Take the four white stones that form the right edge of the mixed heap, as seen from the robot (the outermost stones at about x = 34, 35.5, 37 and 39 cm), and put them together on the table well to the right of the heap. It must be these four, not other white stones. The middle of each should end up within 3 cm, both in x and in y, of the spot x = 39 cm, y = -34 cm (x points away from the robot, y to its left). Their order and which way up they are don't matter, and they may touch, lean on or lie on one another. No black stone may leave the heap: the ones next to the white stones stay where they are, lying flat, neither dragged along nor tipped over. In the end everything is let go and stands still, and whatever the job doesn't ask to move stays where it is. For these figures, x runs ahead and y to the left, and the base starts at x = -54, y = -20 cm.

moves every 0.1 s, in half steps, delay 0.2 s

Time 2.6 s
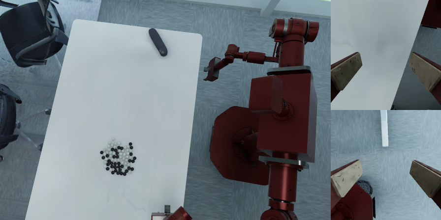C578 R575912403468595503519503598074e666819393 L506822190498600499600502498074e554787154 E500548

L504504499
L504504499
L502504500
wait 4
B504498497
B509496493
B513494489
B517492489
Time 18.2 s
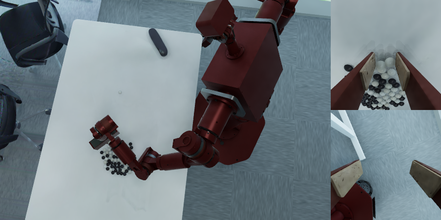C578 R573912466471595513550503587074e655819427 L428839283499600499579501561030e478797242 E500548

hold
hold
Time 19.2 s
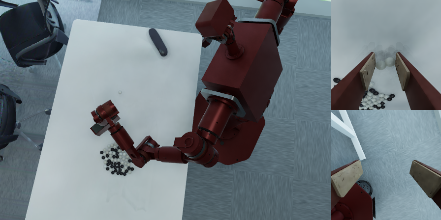C578 R572912466471595513549503587074e655819427 L430837304500600500575500567029e475796259 E500548

L513496636500490500500
L512494630501492502500
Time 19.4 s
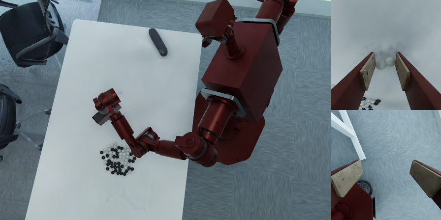C578 R572912466471595513549503587074e655819427 L431837321500600500571500570029e474794273 E500548

L511494624501492502500
L508508598
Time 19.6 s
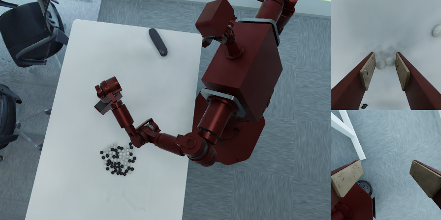C578 R572912466471595513549503587074e655819427 L433836335500600500568500573029e474791284 E500548

L507522576500496500500
L504526545
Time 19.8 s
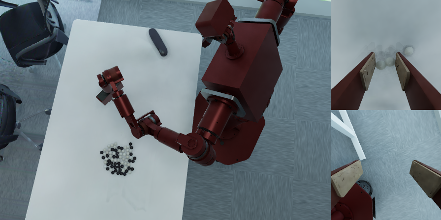C578 R572912466471595513549503587074e655819427 L434837347500600500567500574029e474788292 E500548

L502526524
L500516509500502500514
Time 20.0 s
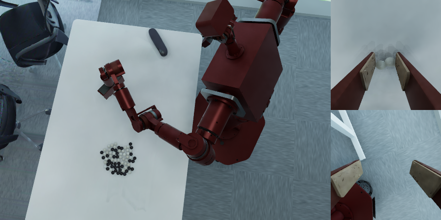C578 R573912466471595513550503587074e655819427 L434840352500600500566500575029e475786297 E500548

L501504502500502500510
hold
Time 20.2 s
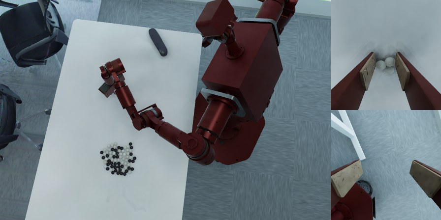C578 R573912466471595513550503587074e655819427 L434842353500600500566500575034e476786298 E500548

hold
hold
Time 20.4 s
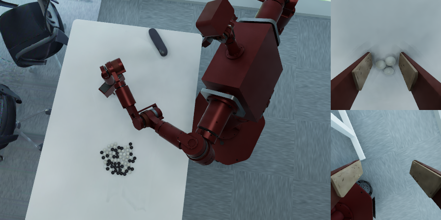C578 R573912466471595513550503587074e655819427 L434842354500600500566500575040e476786298 E500548

hold
L500478496
L501458490500502500500
L504468450500532500500
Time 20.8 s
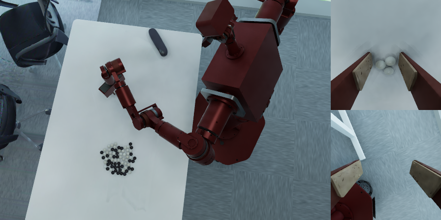C578 R573912466471595513550503587074e655819427 L435841354500600500567500575040e476786298 E500548

L506486412500558500500
L509502389500564500482
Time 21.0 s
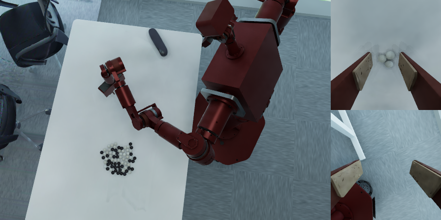C578 R573912466471595513550503587074e656819427 L435836352499600500571501570040e475786296 E500548

L510504387500566500482
L510504382499566498494
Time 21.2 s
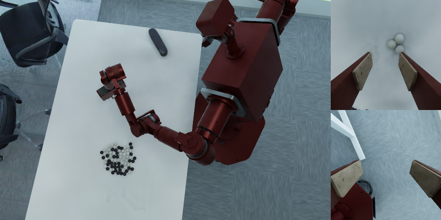C578 R573912466471595514550503586074e656819427 L435835342499600500586501551034e473789288 E500548

L510504382499566498500
L511504380500562500500
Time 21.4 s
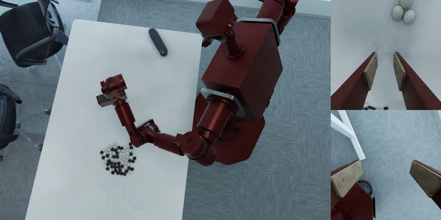C578 R573912466471595514550503586074e656819427 L437836327499600500598501521023e473793273 E500548

L511504380500558500500
L511508380498544501500
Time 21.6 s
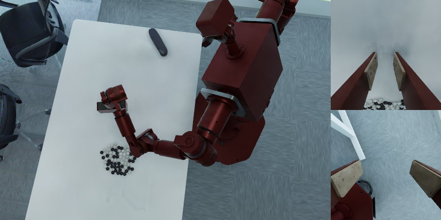C578 R573912466471595514550503586074e656819427 L438836315499600501600501496023e473795261 E500548

L511510380498530501500
L502516401500518500500
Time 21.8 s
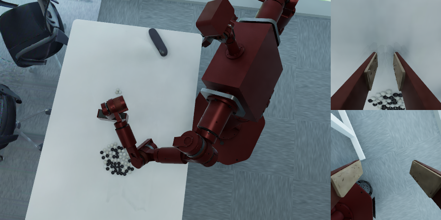C578 R573912466471595514550503586074e656819427 L439836306499600500598501482023e474795252 E500548

L493520422499508498500
L490518446
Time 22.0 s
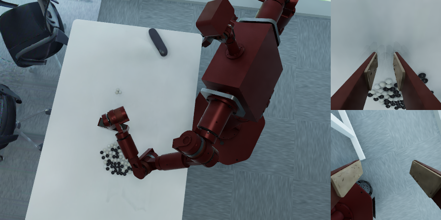C578 R573912466471595513550503587074e656819427 L439837294499600500596501472023e477795241 E500548

L491514464
L496508484
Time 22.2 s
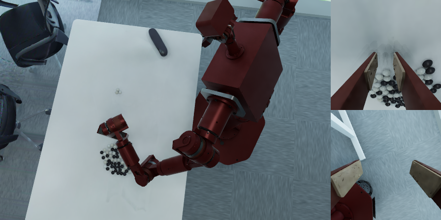C578 R572912466471595513550503587074e655819427 L439839286499600500595501470023e480794234 E500548

L500502496
hold
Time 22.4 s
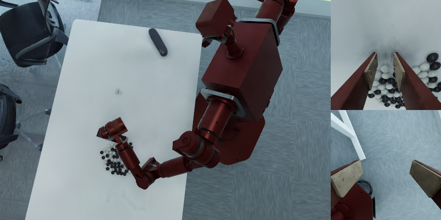C578 R572912466471595513550503587074e655819427 L438841283499600500595501470023e481794232 E500548

hold
L496504493
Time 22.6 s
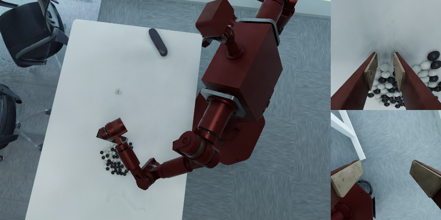C578 R572912466471595513549503587074e655819427 L438841282499600499595501470023e481794231 E500548

L493508488
L493508488
L496506489
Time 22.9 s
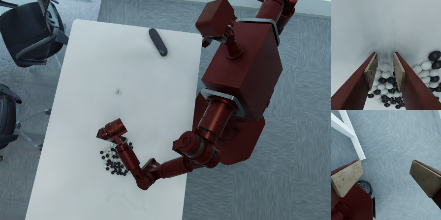C578 R572912466471595513549503587074e655819427 L437842281499600500595501470023e481794231 E500548

L498504492
L500504496
